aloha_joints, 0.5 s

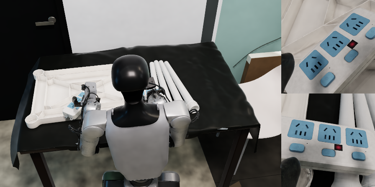R joints -16 -1 24 -43 -9 86 -11, 321 -95 126, 87 -2 -48, 17 -93 33, 70. L joints -14 17 2 -46 -11 89 27, 315 219 124, 82 36 -45, 24 -92 -31, 70. Camera -676 42 1019, 74 -6 -66, -9 -100 -1
[-0.244, 0.301, 0.034, -0.807, -0.196, 1.558, 0.479, 0.98, -0.287, -0.015, 0.412, -0.754, -0.156, 1.500, -0.186, 0.99]

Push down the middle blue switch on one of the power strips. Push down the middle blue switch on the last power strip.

[-0.213, 0.310, 0.039, -0.841, -0.303, 1.556, 0.555, 0.99, -0.262, -0.021, 0.438, -0.795, -0.164, 1.517, -0.198, 1.00]
